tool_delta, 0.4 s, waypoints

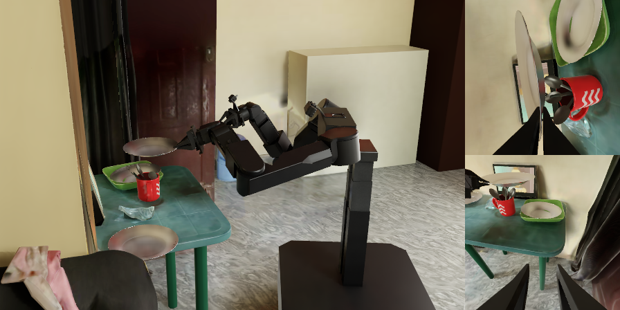R -51 635 2124, -83 28 -48, -51 -1 86, 31. L -212 626 1803, -93 36 1, 36 93 -1, 3. Base. Camera 813, 0 34 94, 100 0 0

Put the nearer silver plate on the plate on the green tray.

R500500500500500500499 L500500500500500500497 B515512478
